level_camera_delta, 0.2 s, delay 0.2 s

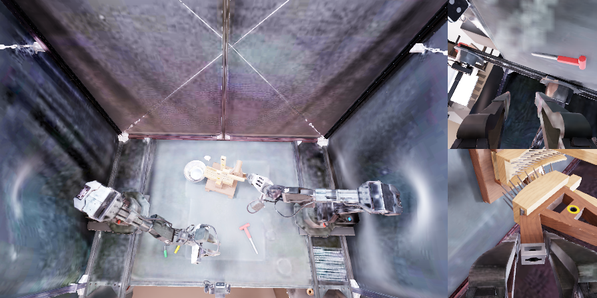R 134 965 309, -56 65 52, -67 -72 19, 22. L -12 1017 4, 89 41 -19, 4 34 94, 31. Camera 1142, 1 91 42, 100 -1 0

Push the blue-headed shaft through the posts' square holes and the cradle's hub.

R442502517498499500488 L485507477527526504501
